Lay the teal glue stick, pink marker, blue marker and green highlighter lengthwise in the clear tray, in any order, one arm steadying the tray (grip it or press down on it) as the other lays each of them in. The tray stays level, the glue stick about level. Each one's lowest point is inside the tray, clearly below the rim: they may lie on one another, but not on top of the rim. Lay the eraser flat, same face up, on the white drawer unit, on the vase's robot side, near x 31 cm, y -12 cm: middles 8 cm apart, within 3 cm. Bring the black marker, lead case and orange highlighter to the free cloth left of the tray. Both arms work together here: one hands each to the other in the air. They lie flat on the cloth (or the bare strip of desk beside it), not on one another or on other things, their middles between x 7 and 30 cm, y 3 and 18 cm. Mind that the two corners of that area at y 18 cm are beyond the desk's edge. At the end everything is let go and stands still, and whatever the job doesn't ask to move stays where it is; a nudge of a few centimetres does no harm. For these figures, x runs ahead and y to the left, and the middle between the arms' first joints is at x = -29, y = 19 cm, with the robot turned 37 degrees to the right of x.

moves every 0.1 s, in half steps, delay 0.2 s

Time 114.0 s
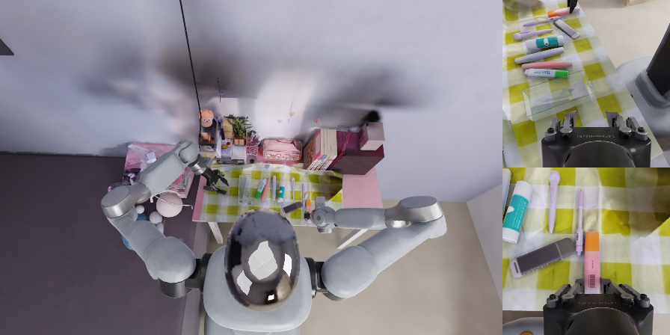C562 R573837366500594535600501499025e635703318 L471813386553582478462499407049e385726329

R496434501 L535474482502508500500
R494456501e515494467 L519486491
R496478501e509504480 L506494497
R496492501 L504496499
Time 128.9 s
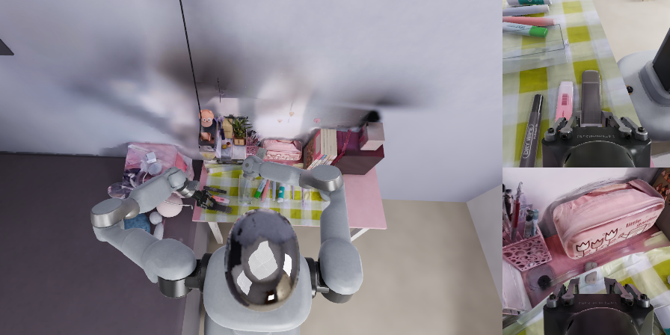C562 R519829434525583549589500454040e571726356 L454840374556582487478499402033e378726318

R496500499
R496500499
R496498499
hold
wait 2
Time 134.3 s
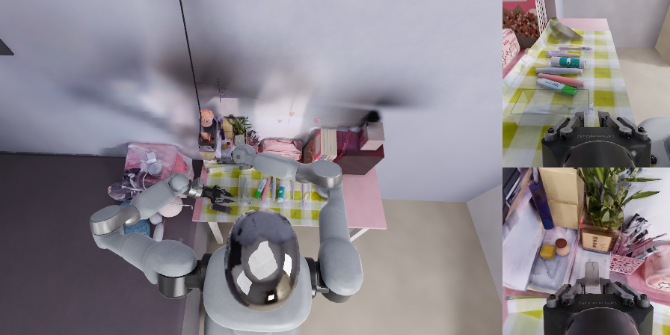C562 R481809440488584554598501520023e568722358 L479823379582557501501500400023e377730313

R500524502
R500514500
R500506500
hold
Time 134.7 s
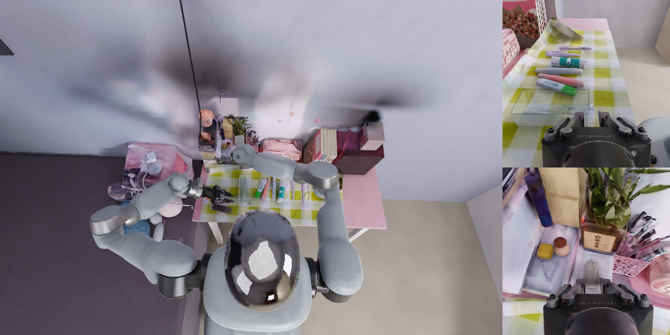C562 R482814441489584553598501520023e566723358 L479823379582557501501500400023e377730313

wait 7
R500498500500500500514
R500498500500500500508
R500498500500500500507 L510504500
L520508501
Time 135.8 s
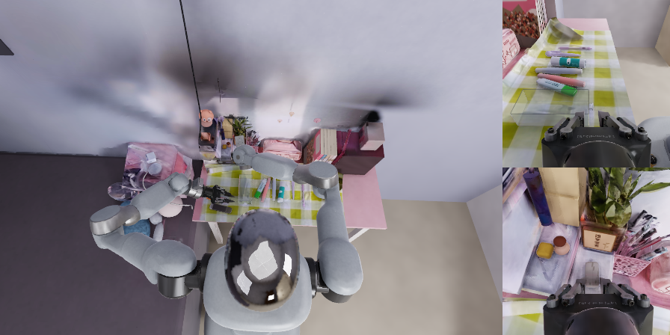C562 R481814441488584553598501520027e565724358 L479823379582557501501500400023e377730313

R501488496 L541518501
R503478491 L551528501
R505466469 L544530499
R509462448 L526530500
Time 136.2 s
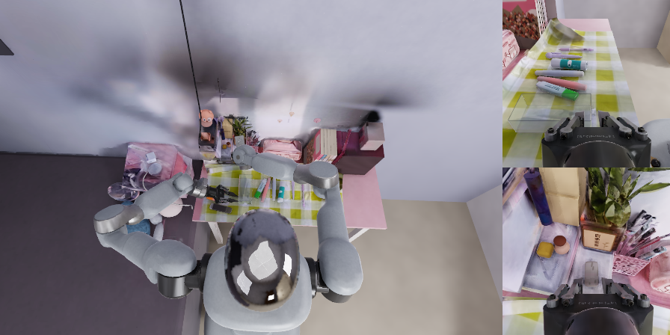C562 R482812440489584553598500520030e568723358 L487825380582557501501501400023e380733315

R517480422498500500500 L513532502
R527498410e563534477 L508532499
R546520413494504501500e568548468 L502526498
R559536419490510502500 L500520498
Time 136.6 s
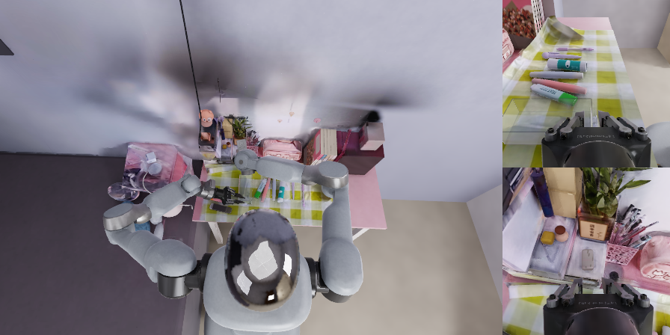C562 R487807428491584554598499519030e577723356 L492830380582557501501500400023e383737318

R577540426490514500500 L498512498500500500477
R582544421488514500500 L496508499498500500477
R587546418488512500500e575536451 L496506499498500500486
R587546418488512500500e574536447 L498504498e501508494
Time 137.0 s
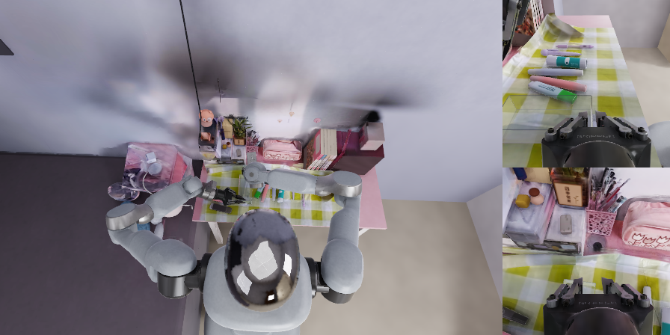C562 R499814415494587549599501511030e588730350 L492832380582557501501500400008e384738318

R586546418488514500500 L496504499
R586544420488514500500 L496504499
R575540430490512500500 L496504499
R565534440492510499500 L496504499
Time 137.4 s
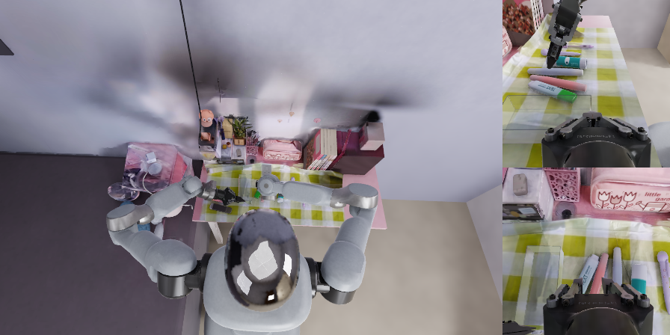C562 R519824397499591542600501500030e603735340 L492832380582557501501500400001e385739318

R538520463494506499500 L498504498
R519512479 L498504498
R505502493 L498504498
R503502495 L498504498
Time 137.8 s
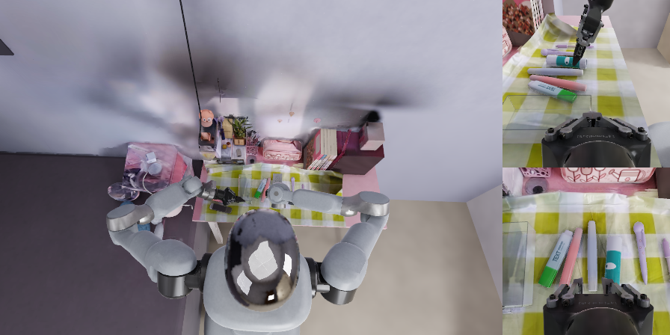C562 R528829390502592538600500495030e610736334 L492832380582557501501500400001e385739318

L498504498
L498504498
L498504498
L498504498
L498504498
L498504498
L498504498
L498504498
L498504498
L498504498
L498504498
R500502514 L498504498
R501506528 L498504498
R501512555 L498504498
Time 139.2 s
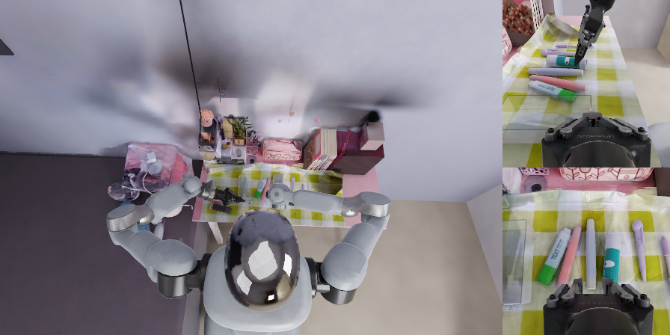C562 R529830389502593538600500495030e610736335 L492832380582557501501500400001e385739318

R502512573 L498504498
R504508562 L498504498
R504508550 L498504498
R500514545 L498504498
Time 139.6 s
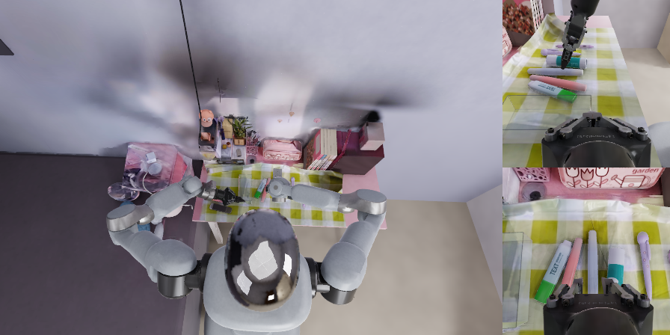C562 R529832400502593538600500495030e607736337 L492832380582557501501500400001e385739318

R502520534 L498504498
R503524518 L498504498
R500524502 L498504498
R500522498e497518492 L498504498
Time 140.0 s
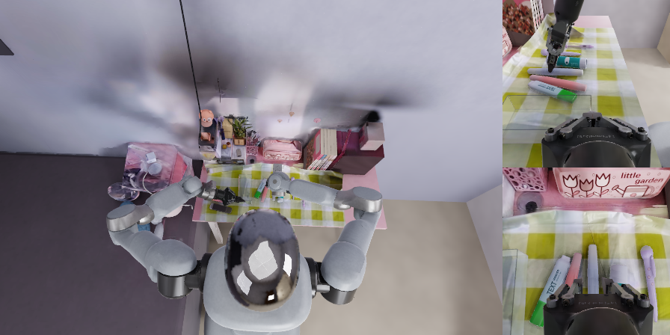C562 R529836406502592538600500495030e605737338 L492832380582557501501500400001e385739318

R500512502500500500470e499514492 L498504498
R498506502500500502470 L498504498
R499500504500500502480 L498504498
R500498502500500500483 L498504498
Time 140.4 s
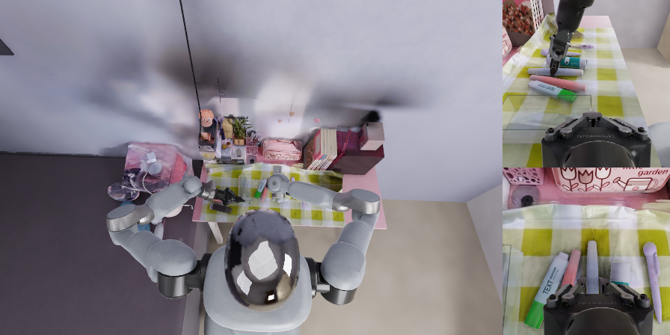C562 R529839405502593538600500495019e604739338 L492832380582557501501500400001e385739318

R500484502500500500483 L498504498
R500470502500500500483 L498504498
R497440505 L498504498
R497420505 L498504498
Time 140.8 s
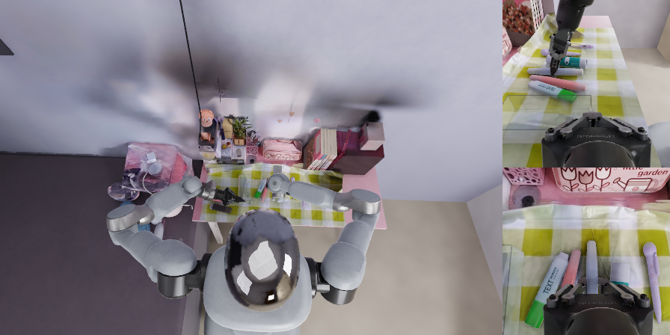C562 R529837405502593538600500495018e605738338 L492832380582557501501500400001e385739318

R495426507 L498504498
R495448507 L498504498
R498476502e504500497 L498504498
R498488502 L498504498
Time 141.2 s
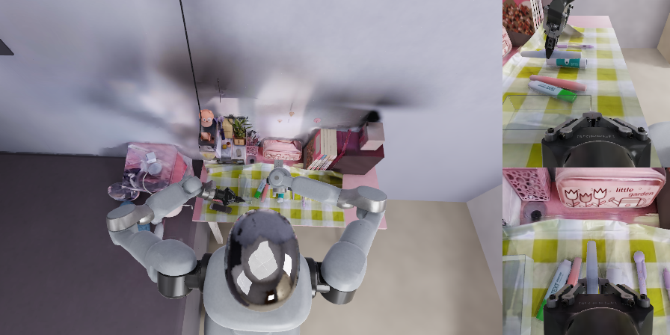C562 R529825405502593538600500495018e607734338 L492832380582557501501500400001e385739318

L498504498
L498504498
L498504498
L498504498
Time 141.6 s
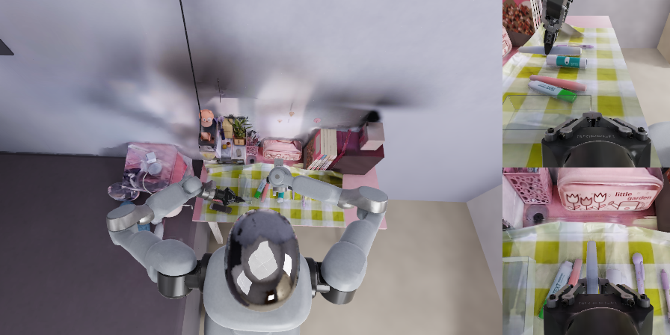C562 R529823406501592538600500495018e606734338 L492832380582557501501500400001e385739318

L498504498
L498504498
L498504498
L498504498
L498504498
L498504498
L498504498
R486500498 L498504498
R471500499502498498490 L498504498
R433500497508496497490 L498504498
R410502495509496494490 L498504498
R384504485509494494490 L498504498
R379502490511494494490 L498504498
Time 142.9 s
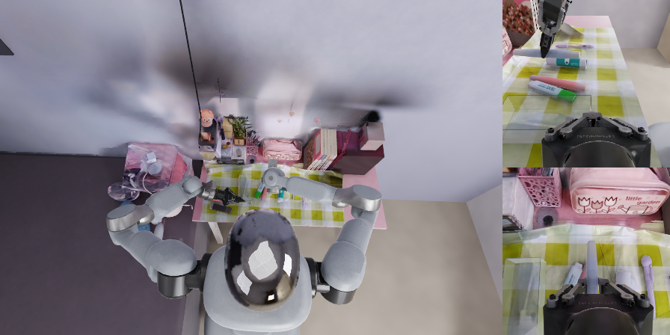C562 R518822405503591542600498497018e598737342 L492832380582557501501500400001e385739318

R393504490509494494490 L498504498
R415506492507496495490 L498504498
R455518496 L498504498
R477530496 L498504498
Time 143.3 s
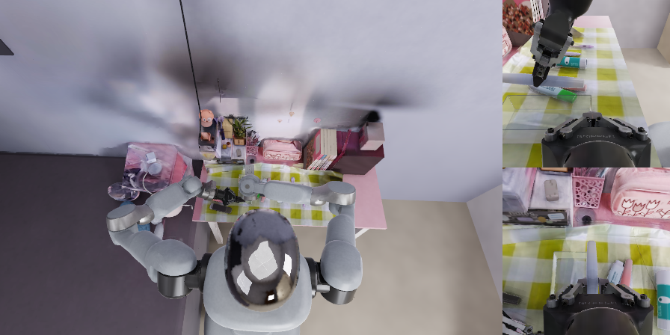C562 R497822403505587548600494500018e582741347 L492832380582557501501500400001e385739318

R497530496e489496506 L498504498
R499524494e493490507 L498504498
R501514496 L498504498
R501512494 L498504498
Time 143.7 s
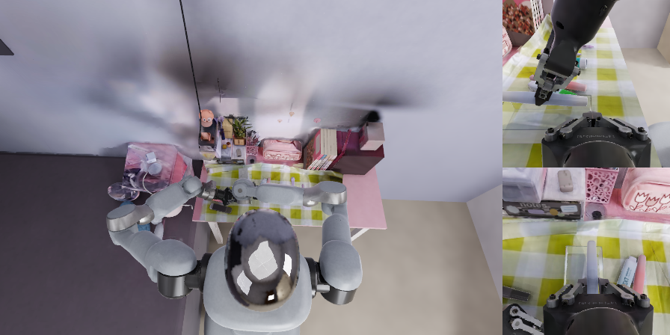C562 R494827402505587548600494501018e577742348 L492832380582557501501500400001e385739318

R499512496498500500490 L498504498
R497514496496500501490 L498504498
R500522500490500500490 L498504498
R498528500486500498490e485492509 L498504498
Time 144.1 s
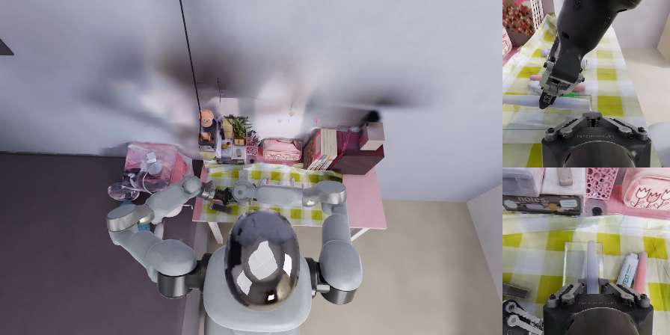C562 R494829401505588548600494501018e577742348 L492832380582557501501500400001e385739318

R501526506488502500490e485490509 L498504498
R501522506490502500490 L498504500
R505514505494502499490 L498504500
R499502504 L498504498
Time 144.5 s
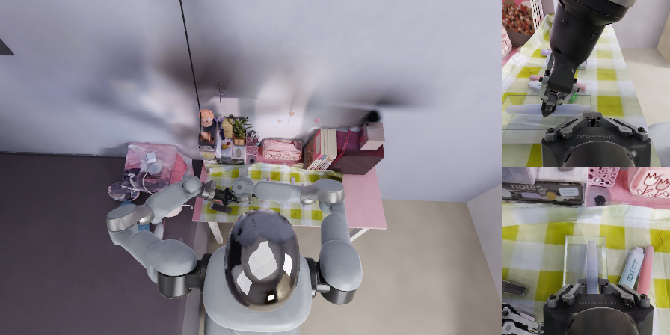C562 R494835401506592538600493501018e575741349 L492832380582557501501500400001e385739318

R498500502 L498504498
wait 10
R500498500500500500514
R500498500500500500506
hold
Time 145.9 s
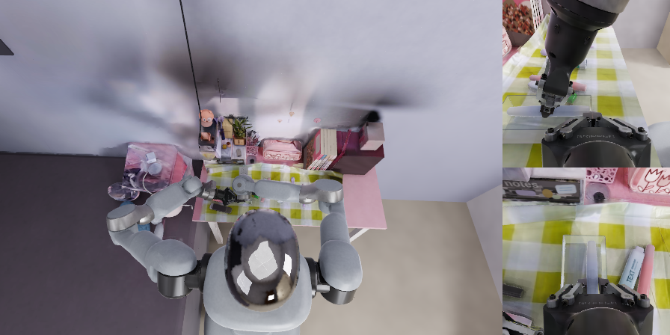C562 R494835401506592538600494500019e574741349 L492832380582557500501500400001e385739318

hold
R498486498
R498474498
R498452500500502500500
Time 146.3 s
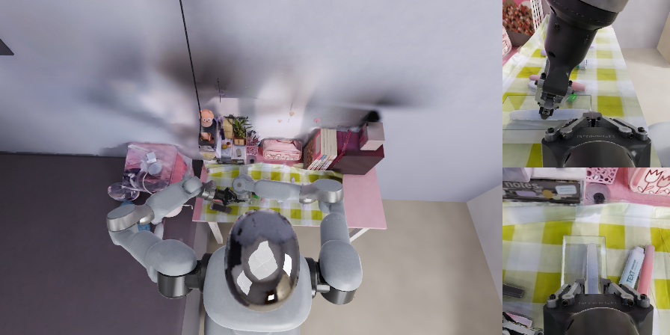C562 R494834401506592538600493500024e574740349 L492832380582557500501500400001e385739318

R504438497500506500500
R517450491503520504500
R532470482503532508500e527482504
R548498470501542508508e530490497
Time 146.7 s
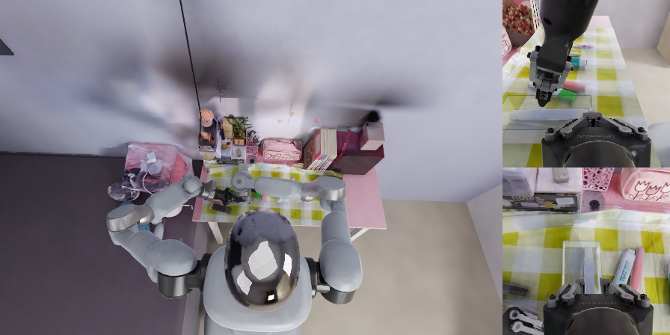C562 R496824401508592538600494493024e576738350 L492832380582557500501500400001e385739318

R558506470503546506508
R546520470501536506506
R530522477499526504500
R516516487498514502500e503482508
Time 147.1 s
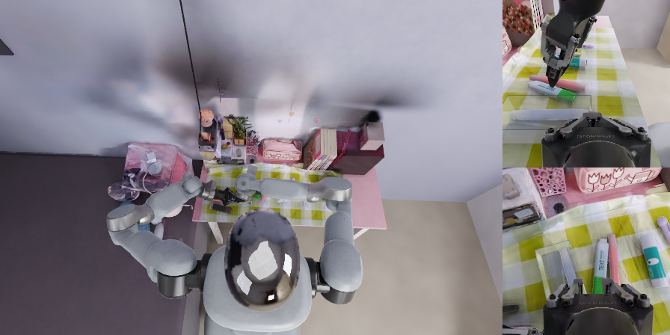C562 R504825396514592536594499467031e581737350 L492832380582557501501500400001e385739318

R505512495e499468516
R505502507
R503502504
hold
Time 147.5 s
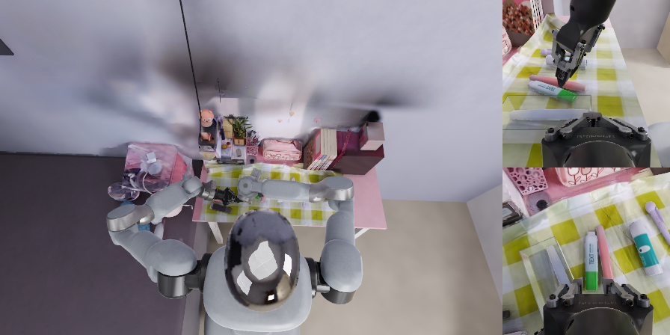C562 R507827393515593534591500459031e582736350 L492832380582557501501500400001e385739318

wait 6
L498504500
hold
L498504498
L498504498
R506506511
R510514523
R518524535
R522532543e497490507
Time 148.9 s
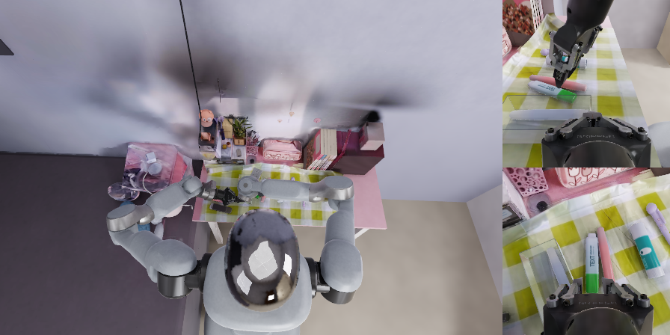C562 R508829396515593535591500459031e582735350 L492832380582557500501500400001e385739318

R517530530e495488507
R511522516 L498504500
R502524502
R502528498 L498504498
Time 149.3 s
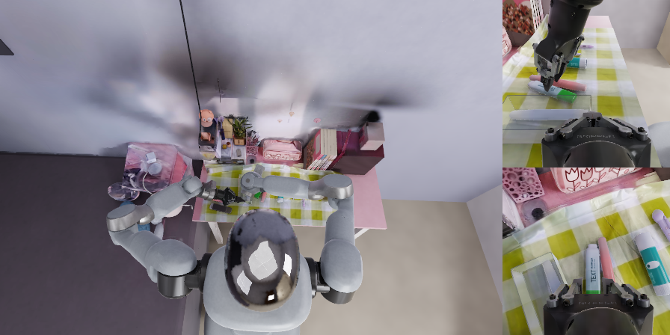C562 R511834402515593534591500458031e581734351 L492832380582557500501500400001e385739318

R501524496 L498504498
R501518496
R500510498500500500469
R502506500500500500469e497490505
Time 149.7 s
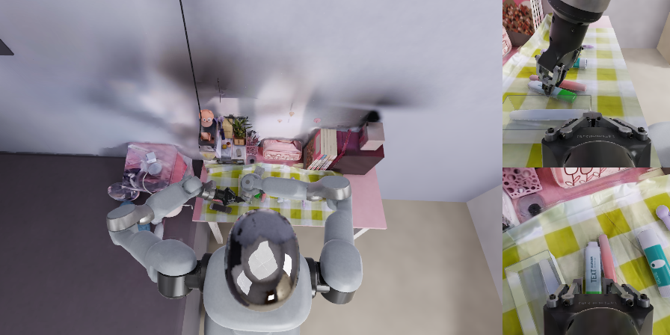C562 R511838402515593534591500458031e580735351 L492832380582557500501500400001e385739318

R500502500500500500476e497490507
R502502498500500500476
R502488498500500500476
R502474498
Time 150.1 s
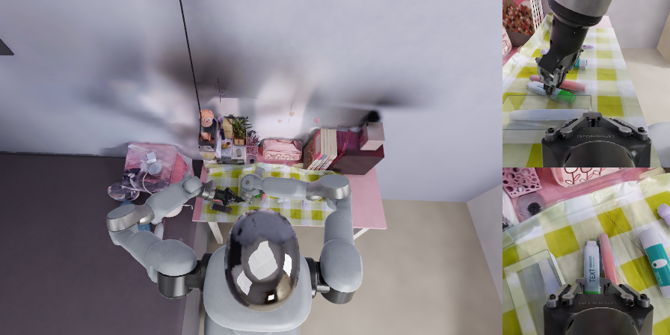C562 R511839402515593535591501458024e580734351 L492832380582557500501500400001e385739318

R498442500
R496420503
R494428503
R496450503
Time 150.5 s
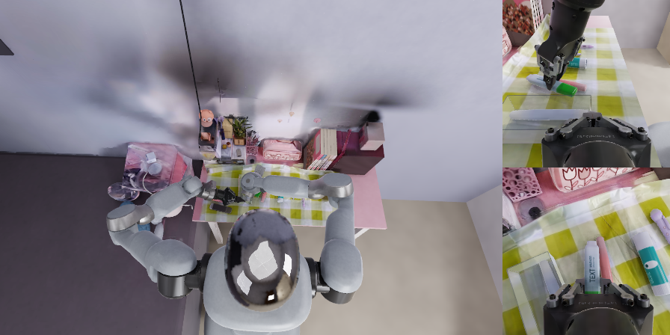C562 R511830401516593534591500458024e582731352 L492832380582557500501500400001e385739318

R498476498e502474510
R498490500e497480509
hold
hold
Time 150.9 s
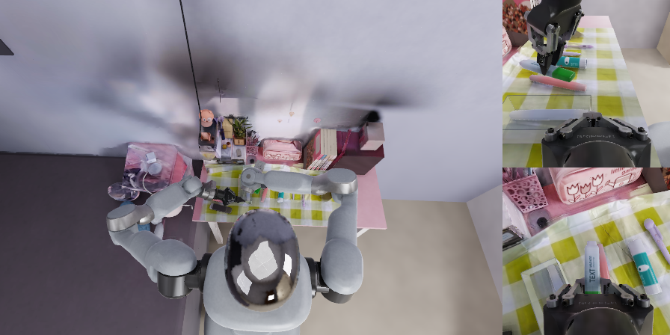C562 R511823402515593534591501458024e583726354 L492832380582557500501500400001e385739318

hold
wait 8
R490500500500494502490
R478500500501488504490
R451502496499472508490
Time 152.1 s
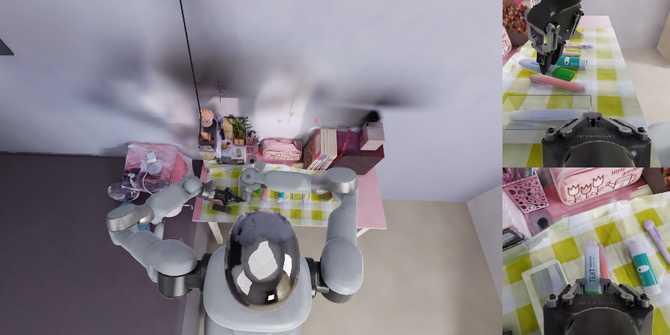C562 R510823401514593535591501459024e583725354 L492832380582557500501500400001e385739318

R430502496498460513490
R422502495496456515490
R422502497498456514490
R445508499499468508490
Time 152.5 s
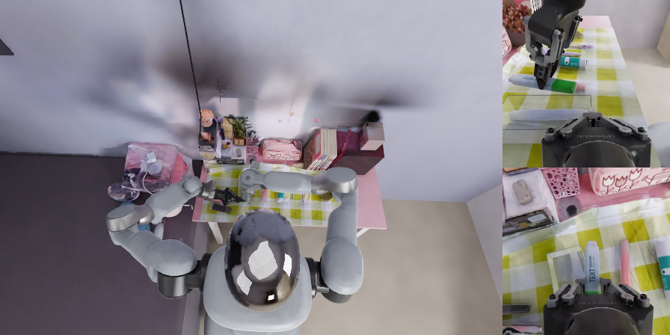C562 R499824401500594535598508480024e583725354 L492832380582557500501500400001e385739318

R467514499499480504490
R488526502498492502490e496528490
R500538502e500538486
R504544499
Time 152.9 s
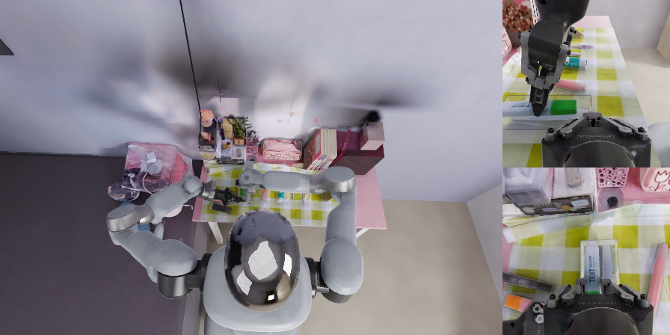C562 R487826400486593533599514501024e581726354 L492832380582557500501500400001e385739318

R502542502
R504536501
R506530499
R502516502e500522490
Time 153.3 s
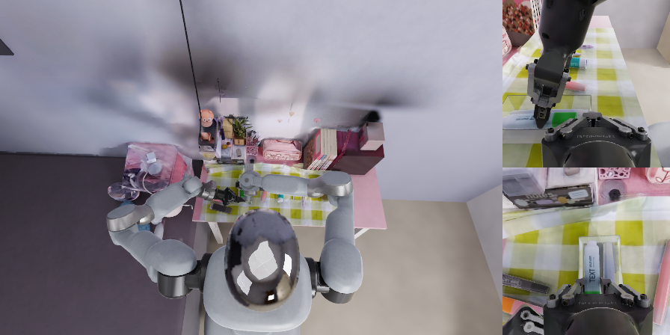C562 R488834400486593533599515500024e580732352 L492832380582557500501500400001e385739318

R502508502e503518491
hold
R507500503
R505500503
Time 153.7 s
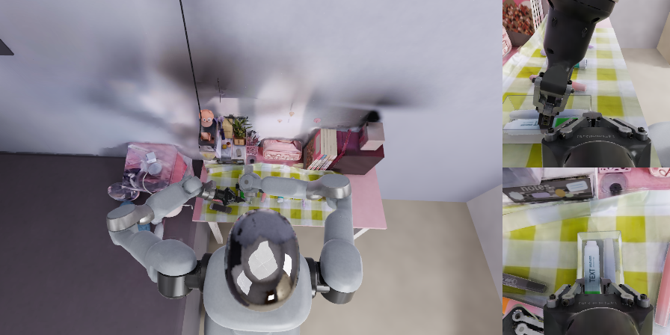C562 R487835400486593533599515501024e580734351 L492832380582557501501500400001e385739318

R504500501
hold
hold
hold
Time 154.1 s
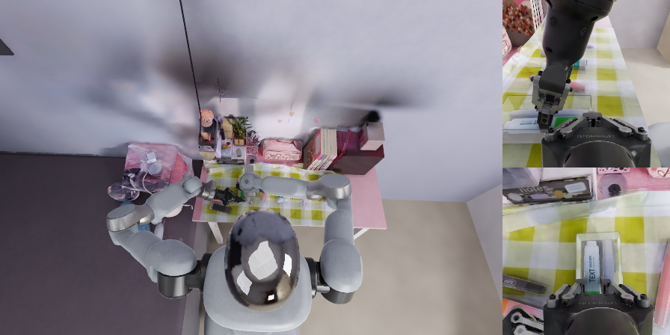C562 R488835400487594533599514500024e580734351 L492832380582557501501500400001e385739318

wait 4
R500500500500500500514
R500500500500500500506
R500500500500500500505
hold
R502488500
R504474499
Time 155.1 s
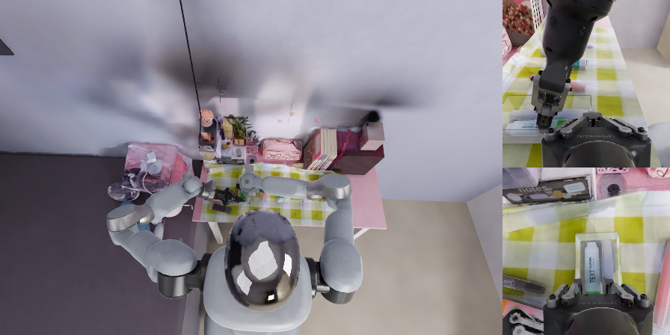C562 R488835400487594533599514500031e580734351 L492832380582557501501500400001e385739318

R508450499
R514436498502502500500e530492495
R538450483503512495500e534504488
R555472464503520491500
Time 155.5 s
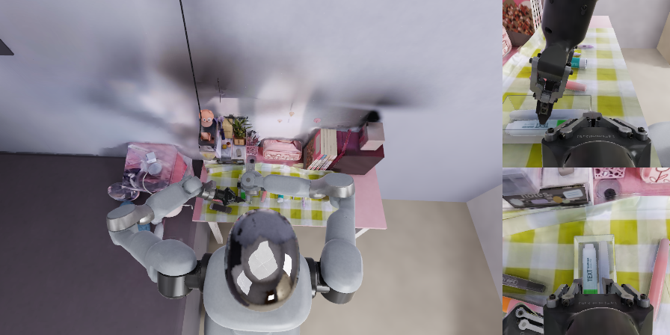C562 R490829400488594533599513499031e583732351 L492832380582557501501500400001e385739318

R578500448502526487500
R592512446504530485500
R580526448502524487500
R556526460501518492500
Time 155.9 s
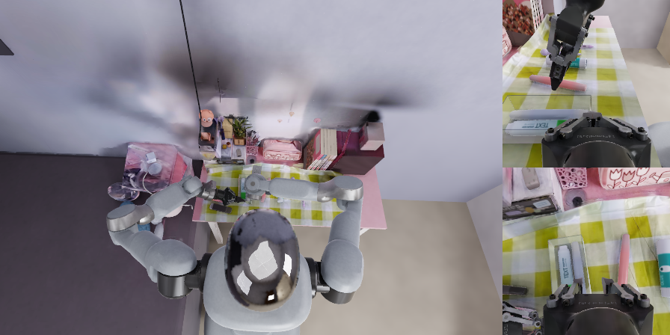C562 R507825393503593537598504480031e590733348 L492832380582557501501500400001e385739318

R530520477499510494500
R510514488e496484511
R502506498e494480513
R503500506
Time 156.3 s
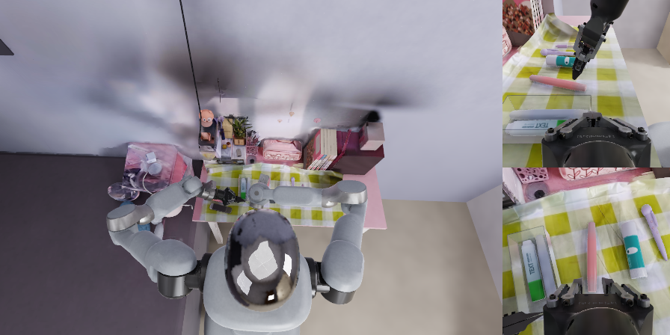C562 R514829387510593536596500472031e593734346 L492832380582557501501500400001e385739318

hold
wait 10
R504504511500500500506
R508508525500500500506
R516512548500500500505
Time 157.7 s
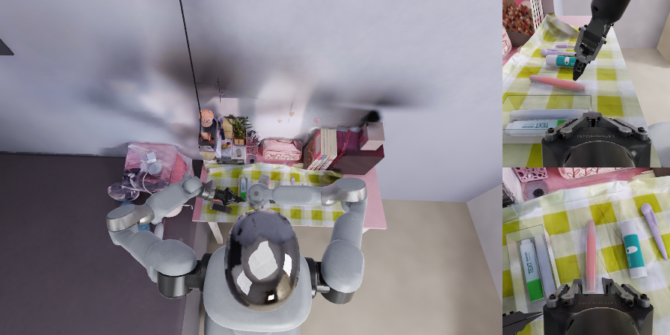C562 R515830388510593536596500472032e592732348 L492832380582557501501500400001e385739318

R521516565e497486509
R522512555e497484509
R519512541
R511516531
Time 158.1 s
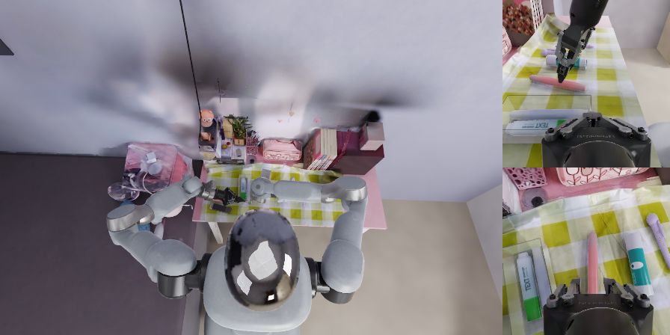C562 R517832397510593536596501472036e592731348 L492832380582557501501500400001e385739318

R510524521
R505530505
R501528496
R502520498 L498504500
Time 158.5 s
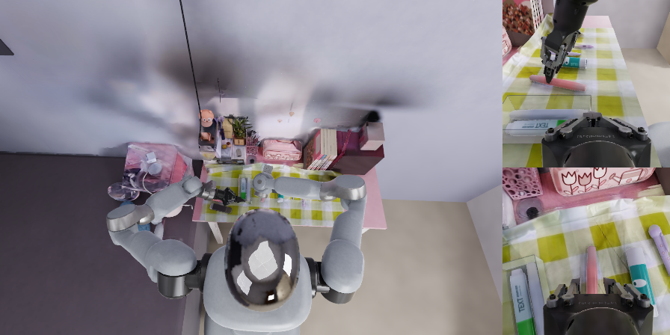C562 R519836403510593537596501472036e591731349 L492832380582557501501500400001e385739318

R500510500500500500464
R500506498500500500464 L498504498
R499504496500500500474 L498504498
R500502498500500500483
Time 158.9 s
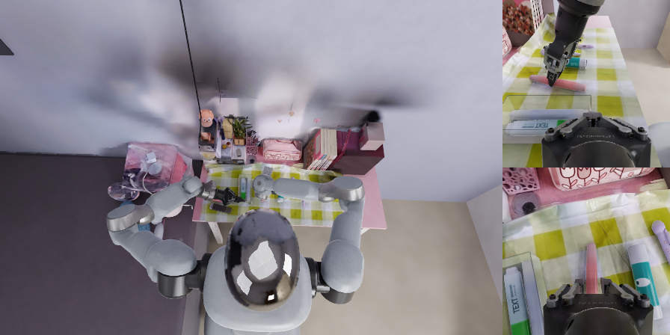C562 R519839403510593537596501472018e591733348 L492832380582557501501500400001e385739318

R500488498500500500483
R499474496500500500483
R498442500
R498420502
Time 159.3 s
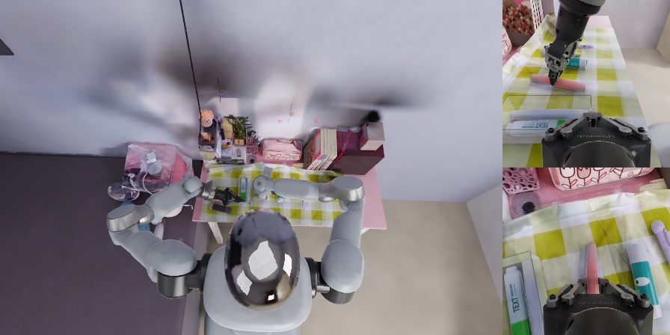C562 R519837402510593536596500472018e591731349 L492832380582557501501500400001e385739318

R497428505
R496450501
R498476498
R498488500
